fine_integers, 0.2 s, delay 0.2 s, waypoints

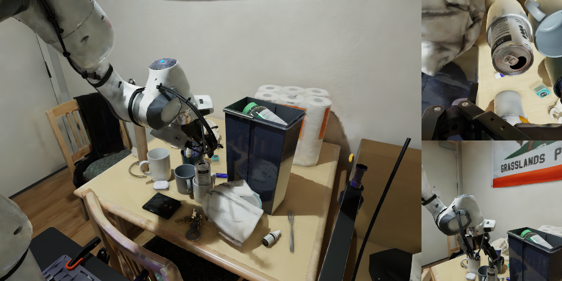R 568 -73 209, 37 -7 -93, 17 99 0, 87. Camera -48 -471 664, 75 44 -49, 50 -86 0
56802,-7301,20934,2342,27454,-521,8657

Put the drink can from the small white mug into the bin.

57261,-7355,16908,2285,27364,-362,8711
